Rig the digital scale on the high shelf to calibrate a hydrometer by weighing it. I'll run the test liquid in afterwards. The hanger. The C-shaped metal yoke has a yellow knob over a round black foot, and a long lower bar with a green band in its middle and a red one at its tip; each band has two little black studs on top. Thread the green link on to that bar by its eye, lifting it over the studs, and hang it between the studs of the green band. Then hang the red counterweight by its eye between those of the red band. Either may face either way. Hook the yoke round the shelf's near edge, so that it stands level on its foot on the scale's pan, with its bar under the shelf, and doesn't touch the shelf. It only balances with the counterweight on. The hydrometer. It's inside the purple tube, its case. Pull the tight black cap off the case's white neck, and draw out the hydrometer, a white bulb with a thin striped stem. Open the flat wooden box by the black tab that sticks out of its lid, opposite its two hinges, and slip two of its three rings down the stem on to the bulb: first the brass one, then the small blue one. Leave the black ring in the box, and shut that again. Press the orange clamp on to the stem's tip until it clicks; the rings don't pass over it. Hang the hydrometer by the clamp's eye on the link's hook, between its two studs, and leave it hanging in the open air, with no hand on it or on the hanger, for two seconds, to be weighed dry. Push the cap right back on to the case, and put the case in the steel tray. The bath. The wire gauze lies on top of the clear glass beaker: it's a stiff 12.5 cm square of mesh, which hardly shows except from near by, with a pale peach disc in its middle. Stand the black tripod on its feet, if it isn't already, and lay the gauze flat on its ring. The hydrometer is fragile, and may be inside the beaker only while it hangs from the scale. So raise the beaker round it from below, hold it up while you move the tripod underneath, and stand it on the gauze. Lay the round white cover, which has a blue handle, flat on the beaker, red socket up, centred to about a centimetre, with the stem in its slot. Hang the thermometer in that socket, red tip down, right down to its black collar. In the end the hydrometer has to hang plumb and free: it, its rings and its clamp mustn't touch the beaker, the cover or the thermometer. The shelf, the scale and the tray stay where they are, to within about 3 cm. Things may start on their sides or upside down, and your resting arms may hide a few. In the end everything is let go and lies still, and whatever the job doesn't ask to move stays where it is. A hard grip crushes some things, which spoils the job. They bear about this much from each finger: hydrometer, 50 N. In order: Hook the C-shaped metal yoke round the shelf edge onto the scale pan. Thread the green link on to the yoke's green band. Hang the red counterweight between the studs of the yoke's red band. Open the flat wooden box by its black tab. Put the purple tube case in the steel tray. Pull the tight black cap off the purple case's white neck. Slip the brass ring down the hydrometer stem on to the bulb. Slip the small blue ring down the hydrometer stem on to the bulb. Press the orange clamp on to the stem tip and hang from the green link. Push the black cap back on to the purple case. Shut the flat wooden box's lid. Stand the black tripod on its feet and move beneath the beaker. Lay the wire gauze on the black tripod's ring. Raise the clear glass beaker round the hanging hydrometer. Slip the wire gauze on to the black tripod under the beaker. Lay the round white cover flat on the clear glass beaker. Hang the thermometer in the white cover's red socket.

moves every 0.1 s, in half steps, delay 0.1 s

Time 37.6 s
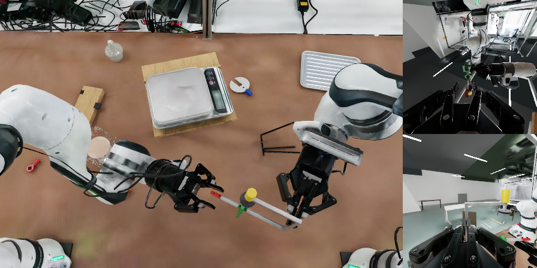C566 R550652266454500411411500546008e638586248 L514675285576450459547497588043e402608297

L401508526519510507500
L406500522522512507500
L403492522526514509500
L402486518530516511500
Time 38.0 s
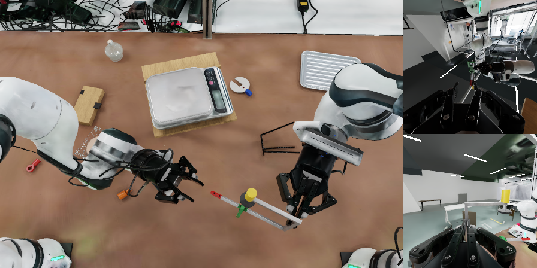C566 R550652266454500411411500546008e638586248 L501679290574454451552492585043e397607300

L408484515530516511500
L406486517530518511500
L405490518532518512500
L409492520529518512500
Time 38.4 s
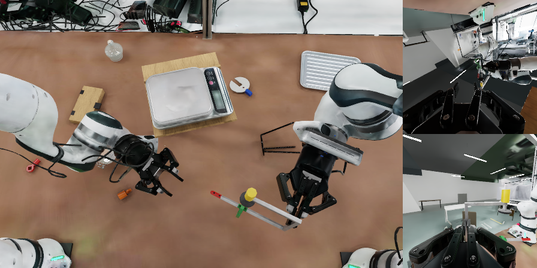C566 R550652266454500411411500546008e638586248 L488680293571465438559480578043e392603296

L409496523527518514500
L406498522529518512500
L410500521526516512500
L409500523529516512500
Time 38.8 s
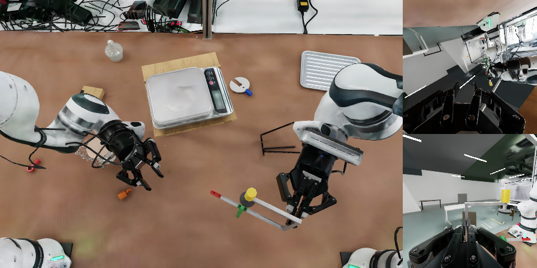C566 R550652266454500411411500546008e638586248 L472681297564481426569471567043e387599292

L408502521530518511500
L412502520529516509500
L410506521531516508500
L408510521531516508500
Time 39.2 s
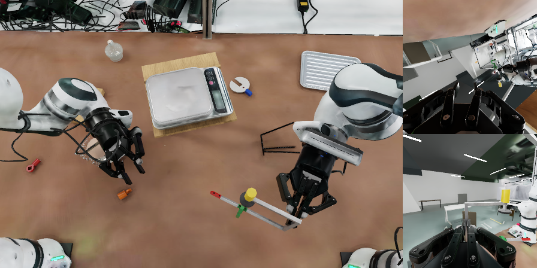C566 R550652266454500411411500546008e638586248 L459683300557495418576466555043e384597290

L409510520531516508500
L408512521531516508500
L409512523531516508500
L415510520529516507500
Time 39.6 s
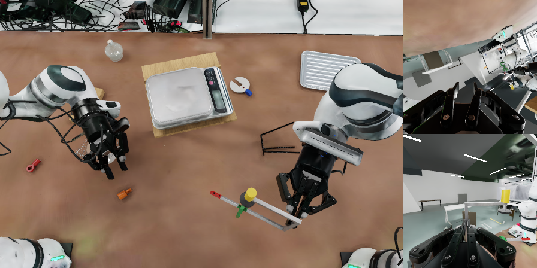C566 R550652266454500411411500546008e638586248 L445687303548510413583462542043e381596288

L436504515522510505500
L447504511520508504500
L452506509517508504500
L455508509517508504500
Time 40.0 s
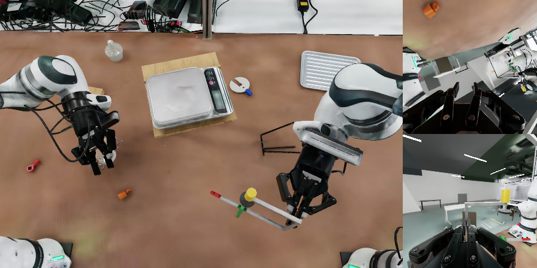C566 R550652266454500411411500546008e638586248 L436689306542521412586461532043e380595287

L461506510517506504500
L467506510514504504500
L472504508514502504500
L474506506513500502500
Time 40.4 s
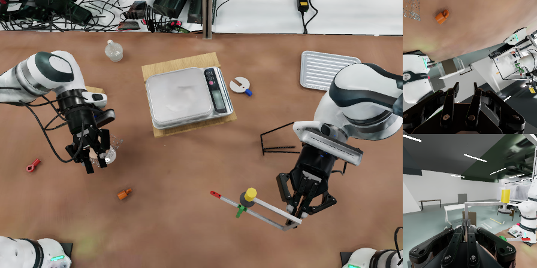C566 R550652266454500411411500546008e638586248 L430691307537526411588461525043e380595286

L475506505513500502500
L475506505513500502500
L477504507513500502500
L483502504513500502500
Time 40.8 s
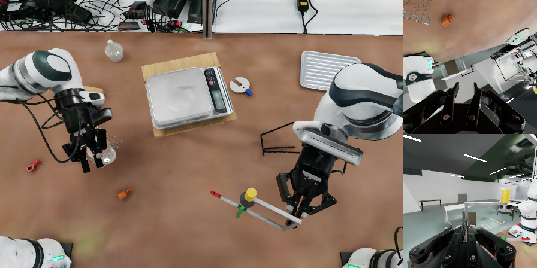C566 R550652266454500411411500546008e638586248 L428692308535528411589460523043e379594285

L487500503510498502500
L491500502508498501500
L493500501507498502500
L493500501507498502500
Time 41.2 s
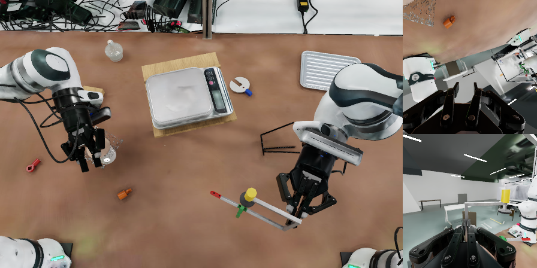C566 R550652266454500411411500546008e638586248 L426692308534530411589460521043e379594285

L493500501507498502500
L496500501507498502500
L496500501507496502500
L496500501507496502500
L496500501506496500500
L496500501506498500500
L496500501506498500500
L496500501506498500500
L468512509515502503500
L439522515524508506500
L420530521531512508500
L412530523532514507500
L410532524533514508500
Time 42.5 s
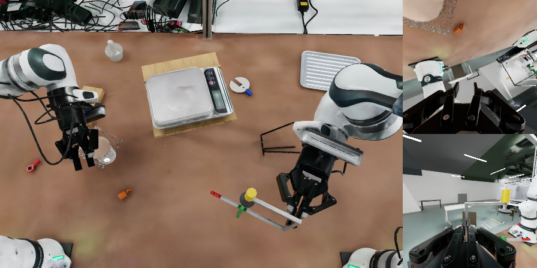C566 R550652266454500411411500546008e638586248 L418696311528539412591461512043e378593284

L410534521532516507500
L412538517532516507500
L412542514532516507500
L413544511532516507500
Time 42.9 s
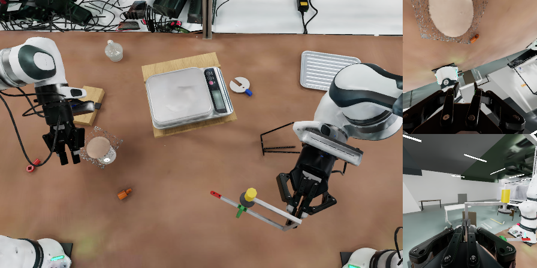C566 R550652266454500411411500546008e638586248 L405701316518553417593464497043e377592281

L437530504525510505500
L439530502524510503500
L433534505525512505500
L421542509529514507500
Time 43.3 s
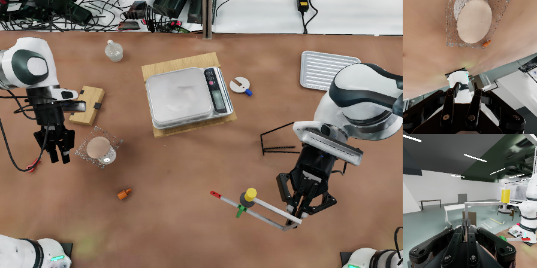C566 R550652266454500411411500546008e638586248 L394707318510563423594468486043e376591278

L439532505524510503500
L437534504524510503500
L431536506527512504500
L421544509529514507500
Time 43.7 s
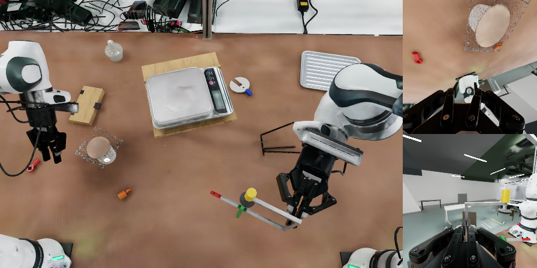C566 R550652266454500411411500546008e638586248 L384713321503572431593473476043e375590275

L437532504524510503500
L436534502524510503500
L433538505525512505500
L426544508528514505500
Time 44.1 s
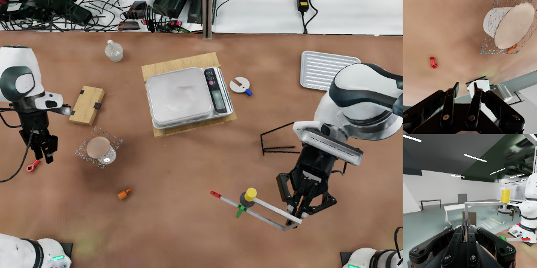C566 R550652266454500411411500546008e638586248 L374719324496579439592479466043e374589273

L423548508529514507500
L421550507529514507500
L432542503525512505500
L436540502524512503500
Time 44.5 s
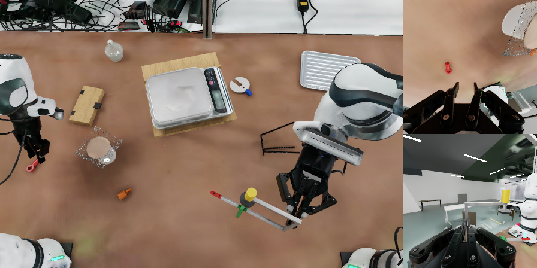C566 R550652266454500411411500546008e638586248 L362727328488586451589488457043e373589271

L442536502524512503500
L447532503521510503500
L455526499520508502500
L462520498517508501500
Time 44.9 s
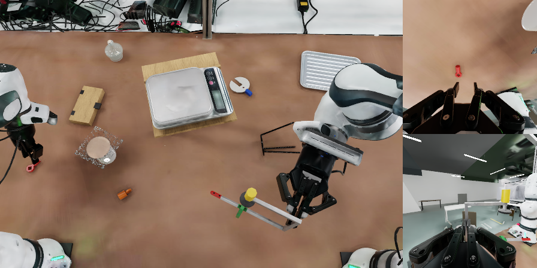C566 R550652266454500411411500546008e638586248 L354734330483590461586494450043e371589271

L467516499514506501500
L476512497511504501500
L480510496510502499500
L480510496508502501500
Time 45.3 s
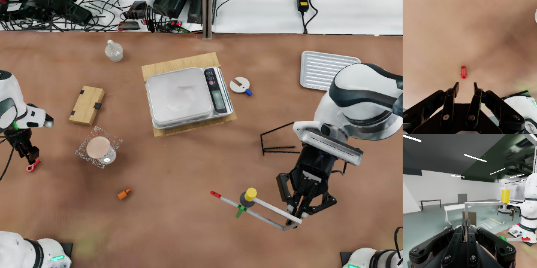C566 R550652266454500411411500546008e638586248 L349737331481592466584498446043e370589271

L480510496508502501500
L485508495507502499500
L488508495507500499500
L489508493506500500500
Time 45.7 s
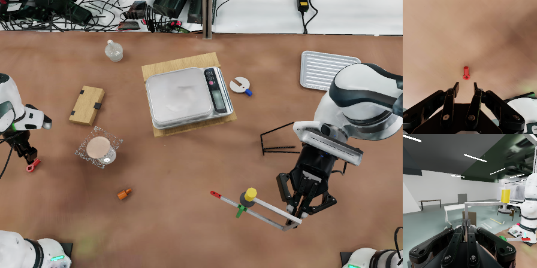C566 R550652266454500411411500546008e638586248 L347738331479593469584500445043e370589271

L489506493
L492506494
L494504492
L495504494
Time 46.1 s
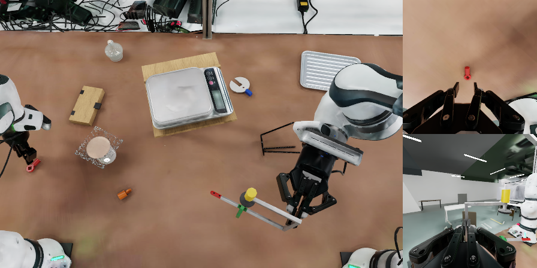C566 R550652266454500411411500546008e638586248 L346738332479593470583501444043e370589271

L495504494
L495504494
L495504494
L495504494
L496504493
L498502494
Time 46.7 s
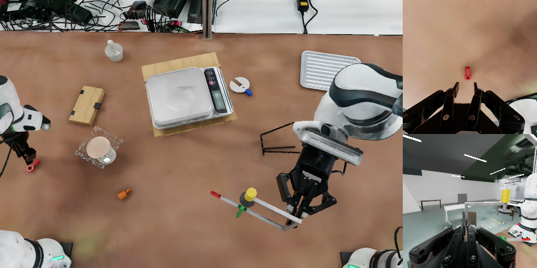C566 R550652266454500411411500546008e638586248 L346738332479593471583501444043e370589271

L500500497
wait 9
L502504496
L499512493
L495532488502500499500
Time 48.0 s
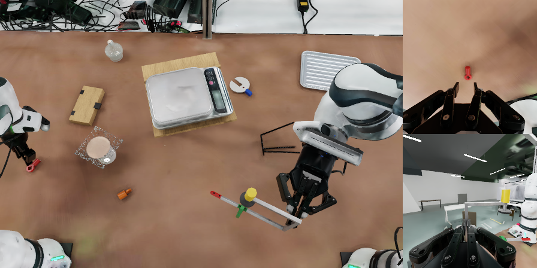C566 R550652266454500411411500546008e638586248 L345739331479593471583501445043e369589271

L493546485
L491546487
L490548488
L488546492
